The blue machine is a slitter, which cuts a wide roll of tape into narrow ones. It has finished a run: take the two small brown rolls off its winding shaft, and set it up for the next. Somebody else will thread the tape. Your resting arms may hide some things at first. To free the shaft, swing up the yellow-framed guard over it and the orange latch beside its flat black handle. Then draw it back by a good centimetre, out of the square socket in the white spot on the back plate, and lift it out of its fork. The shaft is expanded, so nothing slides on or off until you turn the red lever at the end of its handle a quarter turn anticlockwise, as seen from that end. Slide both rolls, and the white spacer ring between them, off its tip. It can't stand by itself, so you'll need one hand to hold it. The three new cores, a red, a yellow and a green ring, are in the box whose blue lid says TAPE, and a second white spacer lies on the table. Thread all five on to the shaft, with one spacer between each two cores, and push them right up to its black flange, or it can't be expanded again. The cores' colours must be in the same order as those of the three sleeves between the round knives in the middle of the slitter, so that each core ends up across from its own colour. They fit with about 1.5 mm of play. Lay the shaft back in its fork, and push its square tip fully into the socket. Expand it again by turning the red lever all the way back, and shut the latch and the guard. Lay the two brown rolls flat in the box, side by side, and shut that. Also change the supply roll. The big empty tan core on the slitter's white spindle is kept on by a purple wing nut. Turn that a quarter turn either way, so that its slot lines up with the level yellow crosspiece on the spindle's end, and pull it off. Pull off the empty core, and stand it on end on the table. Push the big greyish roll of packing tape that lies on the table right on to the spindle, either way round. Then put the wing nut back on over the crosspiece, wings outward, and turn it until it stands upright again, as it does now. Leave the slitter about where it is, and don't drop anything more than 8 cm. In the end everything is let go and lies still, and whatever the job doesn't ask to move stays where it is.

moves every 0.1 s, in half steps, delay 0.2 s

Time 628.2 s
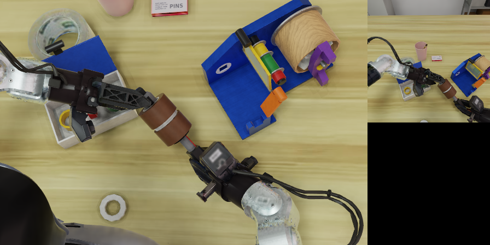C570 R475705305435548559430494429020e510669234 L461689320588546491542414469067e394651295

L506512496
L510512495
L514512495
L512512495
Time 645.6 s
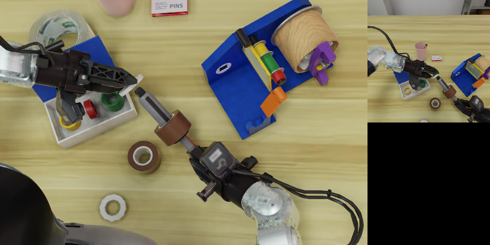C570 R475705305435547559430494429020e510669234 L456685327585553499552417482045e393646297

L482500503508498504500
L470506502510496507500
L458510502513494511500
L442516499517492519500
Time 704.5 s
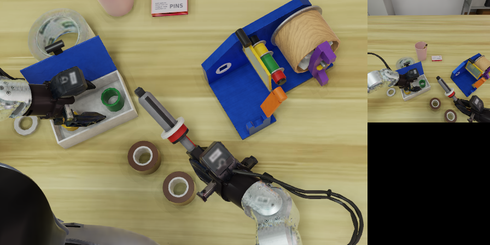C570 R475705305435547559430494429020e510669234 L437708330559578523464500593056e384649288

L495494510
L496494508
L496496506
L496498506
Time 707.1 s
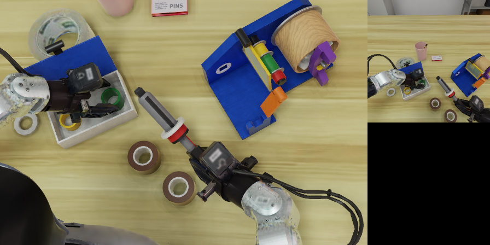C570 R475705305435547559430494429020e510669234 L441713334558577526463498593043e389653290

hold
hold
hold
L500500500500500500495
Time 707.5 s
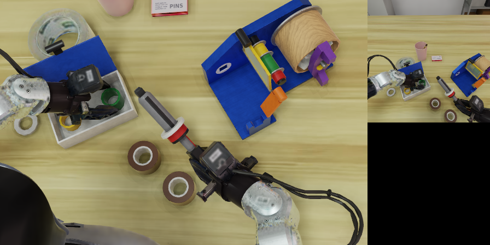C570 R475705305435547559430494429020e510669234 L441714334558577525463498593043e389653290

L500500500500500500495
L500500500500500500494
L500500500500500500494
L500500500500500500494
L500500500500500500494
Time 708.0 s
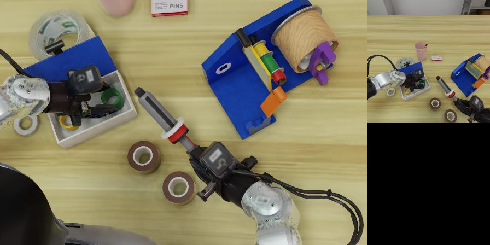C570 R475705305435547559430494429020e510669234 L441714334558577525463498593035e389653290

L500500500500500500494
L500500500500500500495
L500500500500500500495
L500500500500500500507
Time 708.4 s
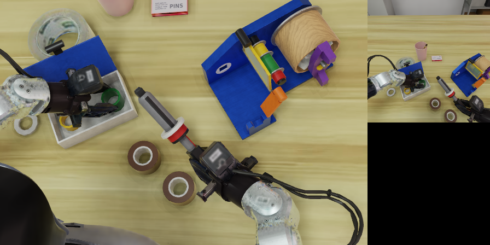C570 R475705305435547559430494429020e510669234 L441714334558577525463498593034e389653290

hold
hold
hold
L494490498
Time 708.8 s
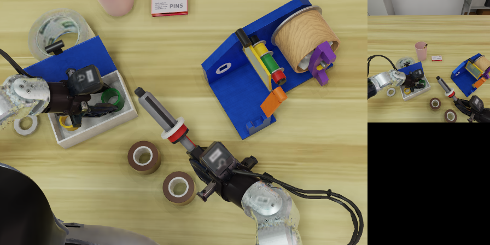C570 R475705305435547559430494429020e510669234 L441714334558577525463498593034e389653290

L486482495
L482476493
L484474495
L490474497
L492476496
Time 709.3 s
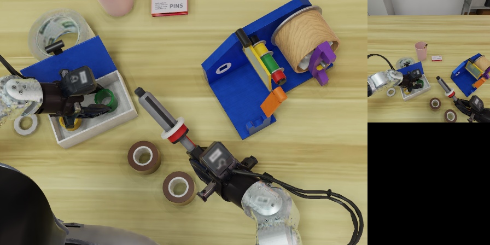C570 R475705305435547559430494429020e510669234 L438711333557578525464497593034e386651289

L496474500496498494500
L502472502492496492500
L508466504487494489500
L510462505485492487500
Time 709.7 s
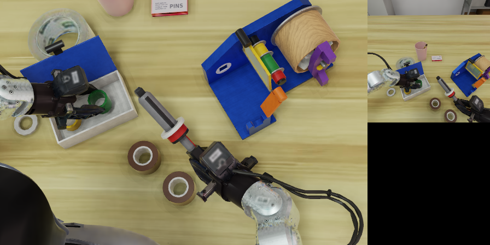C570 R475705305435547559430494429020e510669234 L437708331558578524464499593034e384649288

L514454505481492483500
L516450505475490479500
L518448505469488476500
L520446505465486474500
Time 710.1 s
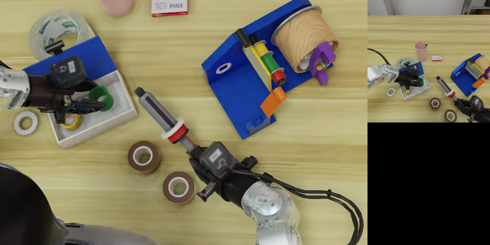C570 R475705305435547559430494429020e510669234 L440702331564575517461513591034e385647290

L524446505463486472500
L524448507462486470500
L522450509462486470500
L521452511462484470500
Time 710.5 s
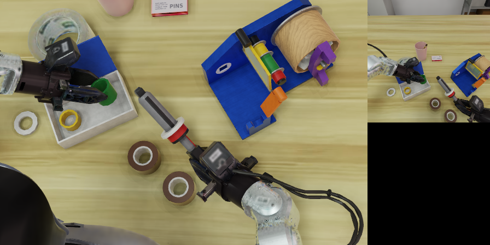C570 R475705305435547559430494429020e510669234 L443695331572569507459535584034e387646292

L521454511462484470500
L523454511462484470500
L524458509462486468500
L524460509462486468500
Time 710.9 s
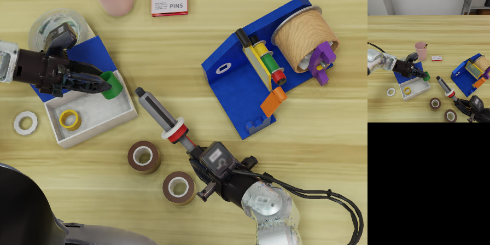C570 R475705305435547559430494429020e510669234 L447688332583556498460562568034e391646295

L522468507469488474500
L518472507477490479500
L518476505481494481500
L518476505483494481500
